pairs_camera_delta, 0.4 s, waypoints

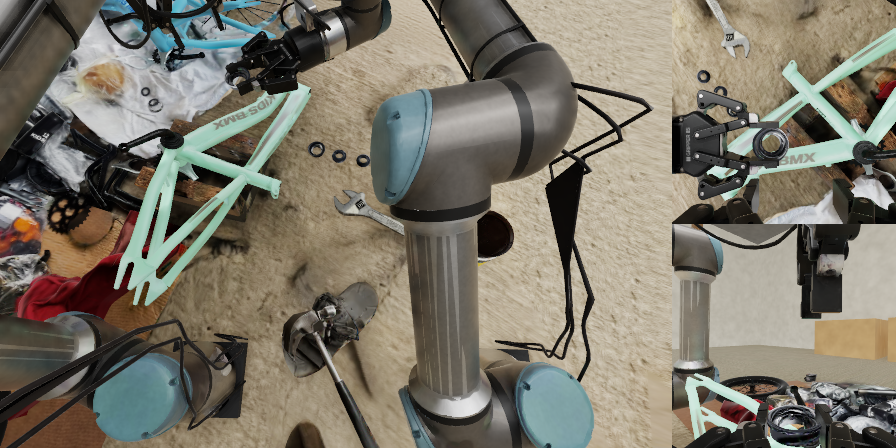R -181 -267 602, -85 50 -16, -52 -80 30, 43. L -217 -305 516, 1 33 94, -85 50 -16, 64. Camera 762, -1 -33 -94

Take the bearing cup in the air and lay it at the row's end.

R: position x=+126 y=+23 z=+90 rotation rx=+5.9 ry=+3.1 rz=-4.9 grip=-40 | L: position x=-1 y=-1 z=-1 rotation rx=-0.1 ry=+0.0 rz=-0.1
